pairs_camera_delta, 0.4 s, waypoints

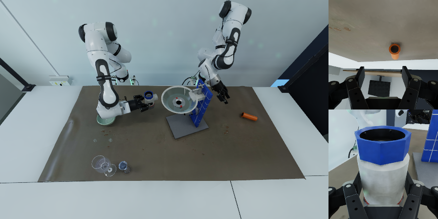R -105 -65 955, 86 -28 43, 49 72 -49, 66. L 473 -69 986, 63 74 23, 50 -62 60, 69. Camera 878, 2 -59 -81

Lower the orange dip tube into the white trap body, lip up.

R: position x=+3 y=-5 z=+4 rotation rx=-1.8 ry=-0.7 rz=+1.2 grip=-40 | L: position x=+61 y=+30 z=-2 rotation rx=+2.0 ry=+1.2 rz=-0.7 grip=-1
